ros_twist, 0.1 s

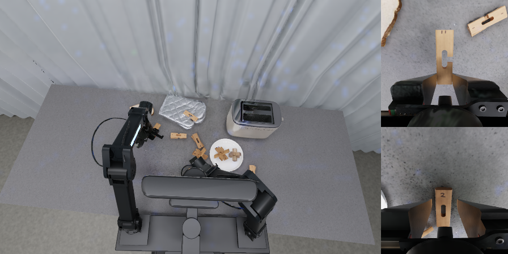R 231 -40 33, 16 13 -98, -61 79 0, 39. L 421 233 117, 0 0 -100, -48 -88 0, 27. Camera 73 25 1054, 39 0 -92, 3 -100 1

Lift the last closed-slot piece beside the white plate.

right_twist: {linear: {x: 0.005, y: 0.001, z: -0.050}, angular: {x: 0.00, y: 0.00, z: 0.00}}
right_gripper: {position: 0.039}
left_twist: {linear: {x: -0.037, y: -0.116, z: -0.006}, angular: {x: -0.27, y: 0.03, z: -1.12}}
left_gripper: {position: 0.015}
